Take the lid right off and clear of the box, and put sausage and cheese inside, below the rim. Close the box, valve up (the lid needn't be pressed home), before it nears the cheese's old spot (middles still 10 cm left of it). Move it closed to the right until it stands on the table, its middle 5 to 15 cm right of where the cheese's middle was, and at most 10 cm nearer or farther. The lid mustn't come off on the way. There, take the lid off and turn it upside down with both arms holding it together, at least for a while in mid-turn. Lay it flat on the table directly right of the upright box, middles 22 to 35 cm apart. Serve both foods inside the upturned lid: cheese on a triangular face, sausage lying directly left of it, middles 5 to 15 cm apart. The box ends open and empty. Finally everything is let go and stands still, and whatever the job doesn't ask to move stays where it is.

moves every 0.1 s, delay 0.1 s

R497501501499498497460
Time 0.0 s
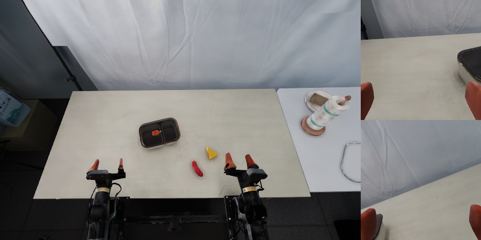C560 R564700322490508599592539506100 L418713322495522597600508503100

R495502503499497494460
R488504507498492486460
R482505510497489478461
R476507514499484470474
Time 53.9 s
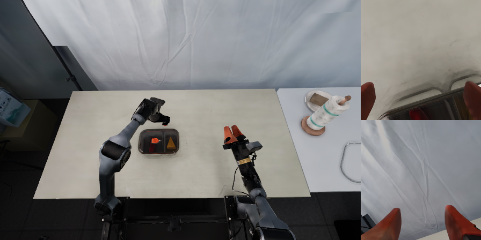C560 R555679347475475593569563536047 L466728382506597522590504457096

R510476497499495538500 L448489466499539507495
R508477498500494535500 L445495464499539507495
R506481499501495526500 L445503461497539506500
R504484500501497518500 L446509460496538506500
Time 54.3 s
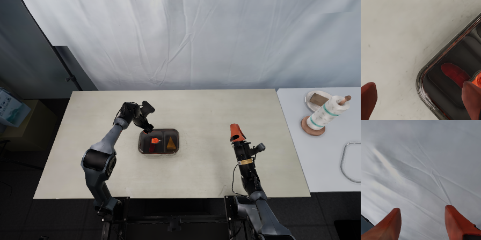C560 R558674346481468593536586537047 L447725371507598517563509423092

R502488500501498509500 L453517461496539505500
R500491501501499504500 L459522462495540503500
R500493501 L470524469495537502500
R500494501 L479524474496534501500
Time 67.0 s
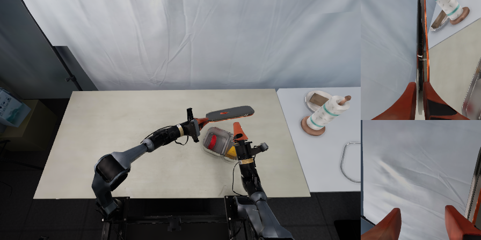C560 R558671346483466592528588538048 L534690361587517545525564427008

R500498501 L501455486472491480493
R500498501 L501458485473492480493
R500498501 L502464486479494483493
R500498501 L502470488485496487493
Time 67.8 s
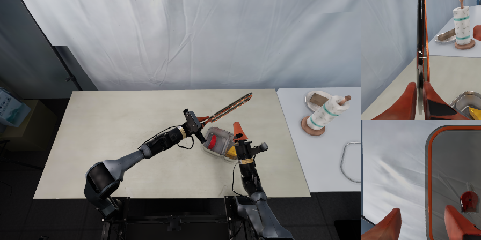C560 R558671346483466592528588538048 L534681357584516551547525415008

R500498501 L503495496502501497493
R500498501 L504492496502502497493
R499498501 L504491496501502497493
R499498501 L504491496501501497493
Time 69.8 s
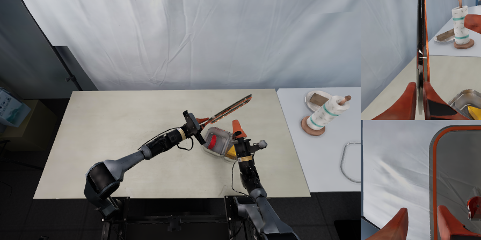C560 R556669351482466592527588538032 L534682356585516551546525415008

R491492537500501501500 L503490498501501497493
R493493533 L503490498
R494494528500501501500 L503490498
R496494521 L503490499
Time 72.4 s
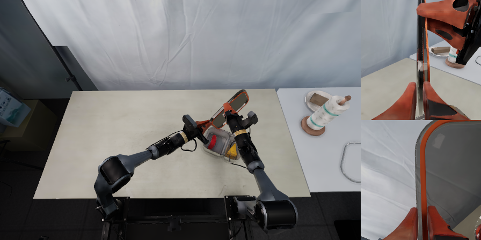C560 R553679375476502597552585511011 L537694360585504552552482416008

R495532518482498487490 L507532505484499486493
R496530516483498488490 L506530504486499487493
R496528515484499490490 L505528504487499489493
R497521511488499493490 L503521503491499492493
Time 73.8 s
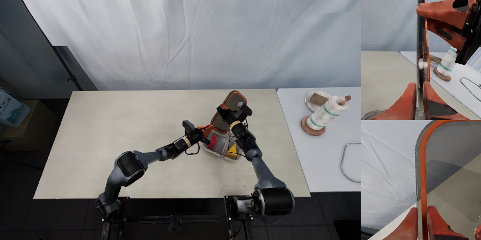C560 R552692380477531592570571494011 L541706361584498554546452425008

R499502502 L499504500
R499502502499501503490 L500504500
R499502502499501503490 L500504500
R499502502499501503490 L500504500
R499502502499501503490 L500504500
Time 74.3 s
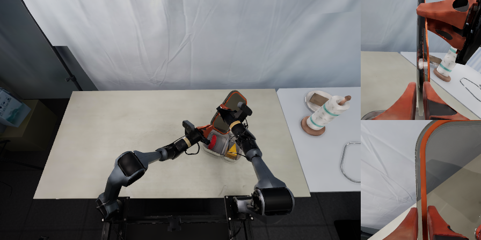C560 R552692380477531592570571494011 L541706361584497554546452425008

R498502502499501503490 L500504500
R498502502498501503490 L500504500
R499502502498501503490 L500503500
R500502502498501503490 L500503500
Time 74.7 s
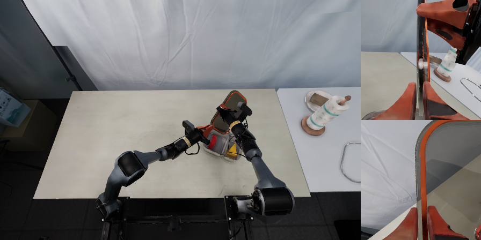C560 R552692380477531592570571494011 L541706361584497554546452425008

R499502502499501503490 L500503499
R498502502499501503490 L500503499
R498502502 L500503500
R499502502499500503490 L500503500
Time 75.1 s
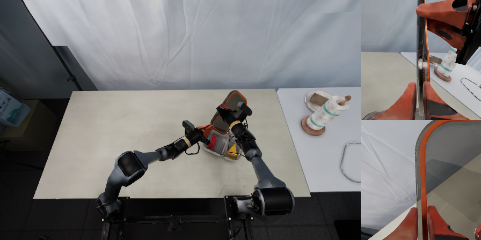C560 R552692381477531592570571493011 L540706362584497554546452425008

R499502501 L500503500
R498502501499500503490 L500503499500500502525
R498501501499500503490 L500503499500500502525
R498501501 L500503499499500501518
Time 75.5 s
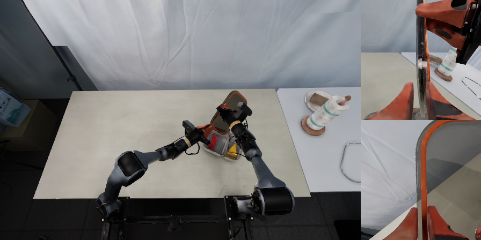C560 R552692381477531592568573492011 L540706361584497554547456424029

R497501501 L500502500497500499500
R497501502 L499502500496500499500
R498501502 L499502500496500499500
R498501501 L499501500496500498500
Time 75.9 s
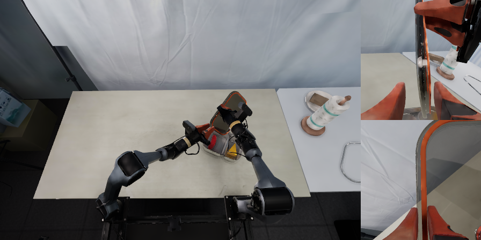C560 R552692381477531592567574492011 L540707361584498554548457424031

R498501501 L497501498496500498500
R498501501 L494501496496500498500
R498500501 L484500491496500499500
R498500501 L476496488497500499500
R503501501499501499490 L464487490498497501500
R508501501499503499490 L455482496499495503500
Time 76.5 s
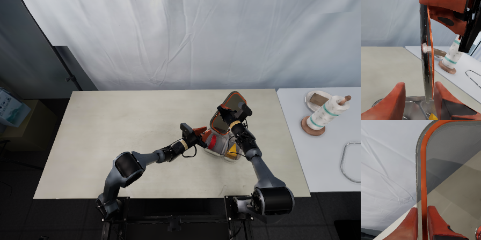C560 R552692380477532592567574491011 L534709358584503554550457425031

R523503501497509498490 L444479502499491508500
R536503501495514497490 L437480507498489512500
R551505499493520496490 L432484506498488515500
R559505498492523497490 L429487504497487515500
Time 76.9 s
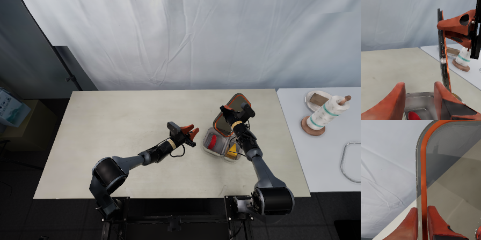C560 R561696380490539592567570477011 L515702360577512563563466430031

R562505497491524498490 L429493498496487516500
R562507497489523498490 L429497493495487516500
R560511496488523499490 L435501490495489514500
R559517497486522500490 L440503488494489512500
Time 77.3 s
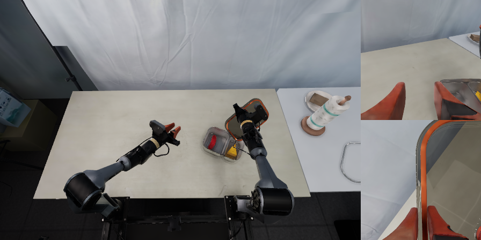C560 R581699378515549586558565452011 L492699358564526572577481439031

R558523496484521501490 L456504490495492507500
R558525496483521502490 L469504491495494504500
R555527496482520503490 L483502495496496500500
R554529495481520505490 L491500497497497499500
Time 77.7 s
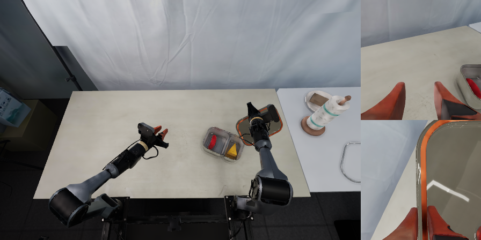C560 R600707376533565569542555428011 L481701356556534575582486445031

R551532495480519506490 L495499498498498498500
R549535495480518508490 L496499498498498497500
R544539495480517510490 L497499499497498496500
R539541495480515511490 L497499499497498496500
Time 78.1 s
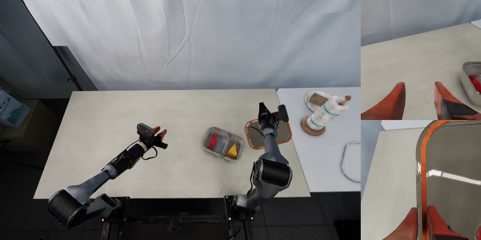C560 R616718375540580545520540410011 L480701355556535575582488444031

R529540495481513512490 L497498499497498496500
R521537495482510512490 L497498499497498496500
R512527496487507510490 L497498499498498496500
R506519497490504507490 L497498499498498496500
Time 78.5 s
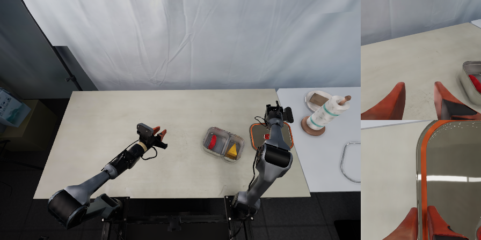C560 R624730374533592523503523403011 L480701355556535575582488444031

R503510498495502504490 L498498499498498496500
R502505499497500502490 L498497499498498496500
R501502499 L498497499498498496500
L498497499498498496500
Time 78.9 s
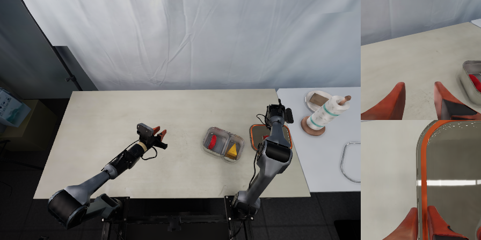C560 R624732373530593519501520402011 L480701355556535575582488444031

L498497499498498496500
L498497499498498496500
L497497499498498495500
L498497499497498495500
L498497499498498496500
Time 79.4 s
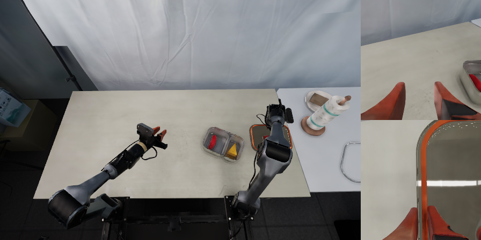C560 R624732373530594518501519402011 L480701355556535575582488444031

L498496499498498496500
L498497499498498496500
L498497500498498496500
L498497499498498496500
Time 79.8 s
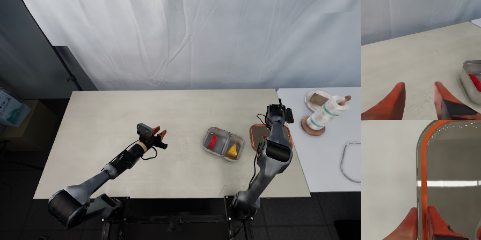C560 R624732373530594518501518402011 L480701355556535575582488444031

R500503500499500500490 L498497499498498495500
R500506500498500500490 L498497499498498496500
R500516500495500500490 L498497499498498495500
R500523501493500500490 L498497499498498496500
R500531501490500499490 L498497499498497496500
R500535501488500498490 L498497499498498496500
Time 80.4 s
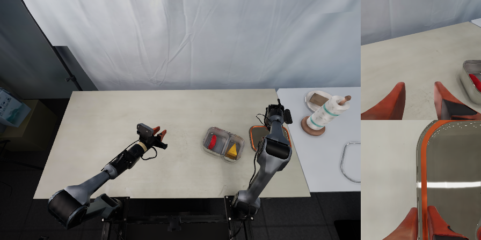C560 R625739373529595512501512401011 L480701355556535575582488444031

R499535500489500498490 L497496500498498496500
R499532500490500499490 L498497499497498495500
R499525500493500499490 L499497499497498495500
R499520501495500498490 L498496499498498495500
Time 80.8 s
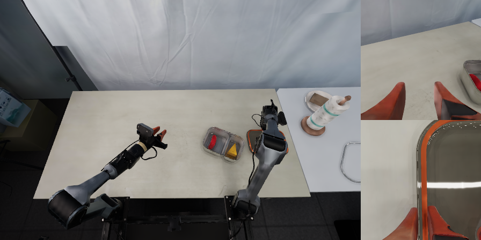C560 R624750373528596501502501400011 L480701355556535575582488444031

R500515500497500498490 L498496499498498496500
R500512500 L498497499498498496500
R500510501 L498497499498498496500
R500509502 L498497499498498495500
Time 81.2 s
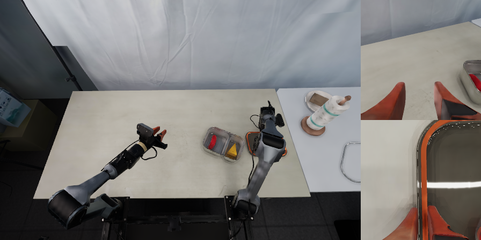C560 R624754372529596498501498400011 L480701355556535575582488444031

R499509502 L498497499498498495500
R498509501 L498497499497498495500
R498508500 L499496499498498496500
R497508499 L498496499498498495500
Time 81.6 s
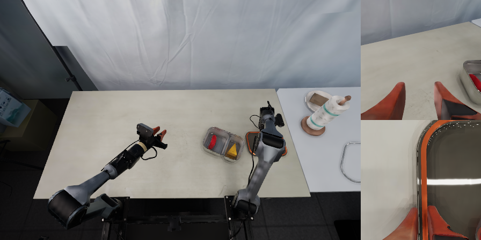C560 R625755373530595499500499400011 L480701355556535575582488444031

R497508499499499500520 L498496499498498496500
R497508499499499500520 L498496500498498496500
R497507499499499500515 L498496499498498496500
R497505499 L499496499498498496500
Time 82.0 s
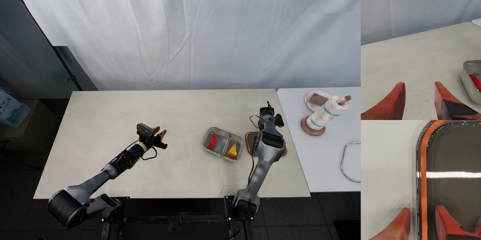C560 R625756373530595498500498400029 L480701355556535575582488444031

R497505499 L499496499498498496500
R497505499 L498497500498498496500
R497505499 L498497500498498496500
R497502499 L498496500498498495500
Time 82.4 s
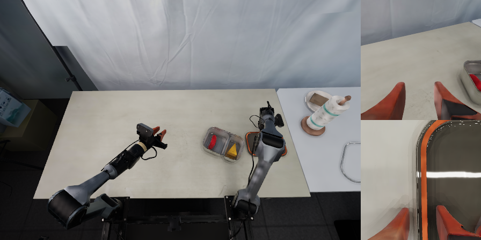C560 R625756373530595499500498400029 L480701355556535575582488445031

R497498499 L499496499498498496500
R495486498500497500500 L499497499498498496500
R492474498501495500500 L499496499498498496500
R480460496502489500500 L498496499498498496500
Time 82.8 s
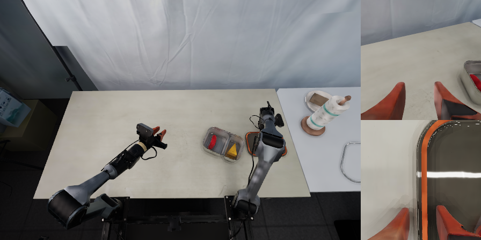C560 R625753373530595500503499400029 L480701356555535575583488445031

R469451494503484501500 L498496499498498495500
R453454491501478502500 L499497499498498495500
R443459488500475502500 L499497499498498496500
R434470485498473502500 L499496499498498496500
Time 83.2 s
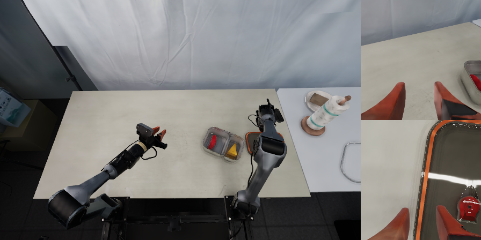C560 R613739371529595509525502403029 L480701356555535575583488445031

R430478483498473503500 L499496499498498496500
R427485481497472503515 L499497499498499495500
R427489481497472503515 L499497499498499496500
R427494481497472502508 L499496499497498495500
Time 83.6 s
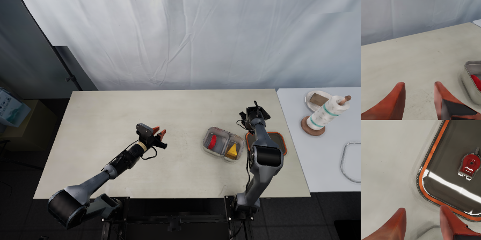C560 R590733366522596514554500416043 L480701355556535575582488444031

R427496481497472502500 L499497499498498496500
R427499481497472502500 L499497499498498495500
R428500482497472503500 L498496500498498495500
R434501483498474502500 L498496500498498495500
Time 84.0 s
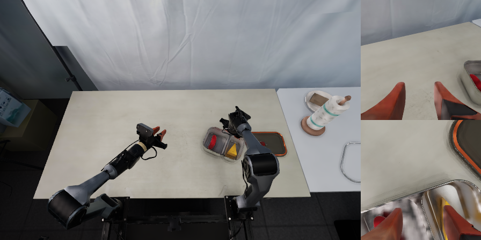C560 R567733360516598516579497438044 L480701355556535575582488445031

R440502484499477502500 L499496499498498495500
R456501488500483502500 L499496499498498496500
R469500492500488502500 L499496499498498496500
R484499496501494502500 L498496500498498496500
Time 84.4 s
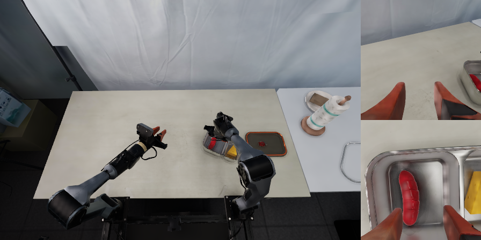C560 R551734355511598516590497457044 L480701355556535575582488445031

R492498498 L498496500498498496500
R496498499 L498497499498498495500
R497497500 L499497499498498496500
R497497500 L499496499498498496500
